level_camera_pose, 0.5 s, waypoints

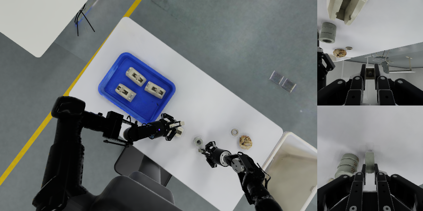R 250 948 -220, -35 94 -2, 5 0 -100, 18. L 97 855 -62, 81 57 15, -18 1 98, 17. Camera 1003, 0 100 3, 100 0 0
R562737195465594498505500400018 L524714234581557515482501598017

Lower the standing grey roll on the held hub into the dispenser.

R563728195466594498505500400000 L524714234581556516481500598011
